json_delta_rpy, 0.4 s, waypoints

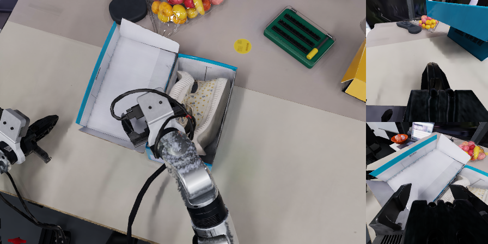R 365 166 135, 54 68 -49, 78 -63 -2, 83. L 287 355 68, 91 -24 -34, -25 -97 2, 0. Camera 84 -36 883, 35 15 -93, 40 -92 0

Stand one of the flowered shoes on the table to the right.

{"right": {"position": {"x": 10.0, "y": -21.6, "z": -4.7}, "rotation": {"roll": -6.6, "pitch": 4.3, "yaw": -14.8}, "grip": 1.00}, "left": {"position": {"x": 0.4, "y": 0.6, "z": 0.9}, "rotation": {"roll": 0.4, "pitch": 0.1, "yaw": 0.4}}}
